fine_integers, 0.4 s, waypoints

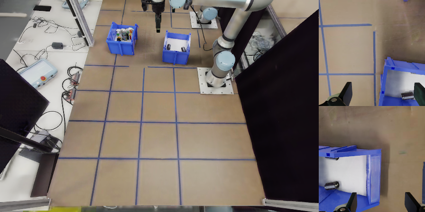R 321 -167 222, -10 33 -94, -11 -94 -32, 71. L 447 214 342, -4 4 -100, -2 -100 -4, 87. Camera 461 1137 1031, -3 -47 -88, -100 0 3
32123,-16675,22159,-27970,1247,1684,7120,44656,21391,34173,-30971,244,559,8743

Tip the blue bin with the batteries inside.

23755,-11222,9303,-26526,1161,2009,6408,44656,21390,34173,-30971,244,559,8744
